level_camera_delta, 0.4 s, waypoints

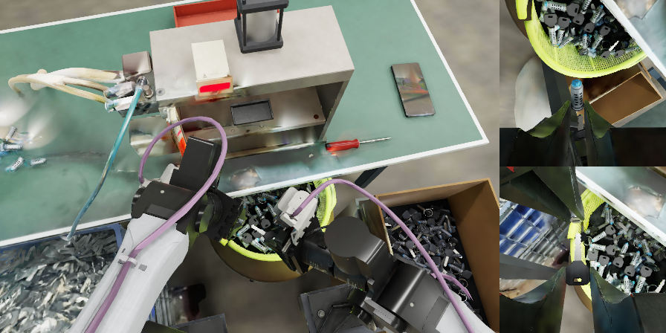R 41 624 104, -76 48 44, 56 14 82, 23. L -24 629 138, 19 95 23, 49 -29 82, 13. Camera 729, 0 93 36, 100 0 0

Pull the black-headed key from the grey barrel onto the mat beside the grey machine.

R492533551499501492477 L417475450498491500487
